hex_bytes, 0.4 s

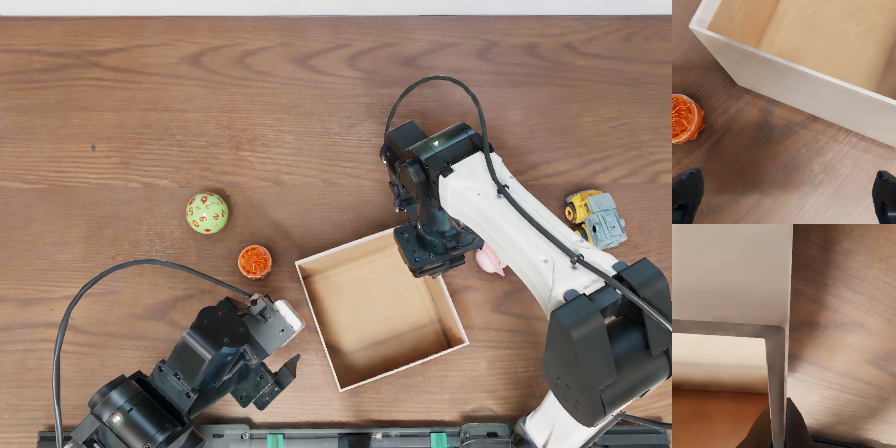R 144 773 205, 9 96 -25, 94 0 33, 3. L -79 753 109, 45 77 45, 67 5 -74, 82. Camera 879, 1 94 33, 100 -1 0

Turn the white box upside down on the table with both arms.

7C48A26CC835A5794FFB9A517748109176F95C533E
